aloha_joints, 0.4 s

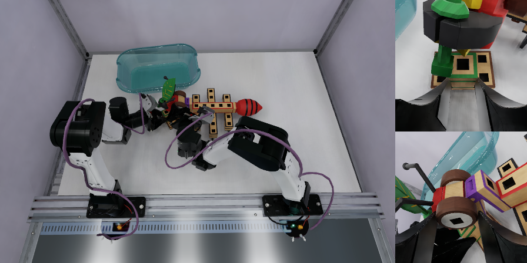R joints 65 124 59 66 65 44, 335 85 131, 100 2 1, 1 -70 -72, 52. L joints -3 107 30 51 54 22, 357 158 40, 49 -83 -26, -86 -51 0, 31. Camera -165 17 872, 48 0 -88, -1 -100 -1
[-0.052, 1.875, 0.523, 0.895, 0.940, 0.385, 0.36, 1.140, 2.160, 1.023, 1.158, 1.135, 0.775, 0.60]

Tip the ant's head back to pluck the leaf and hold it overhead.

[-0.037, 1.886, 0.514, 0.863, 0.950, 0.407, 0.20, 1.132, 2.147, 0.967, 1.191, 1.124, 1.055, 0.44]
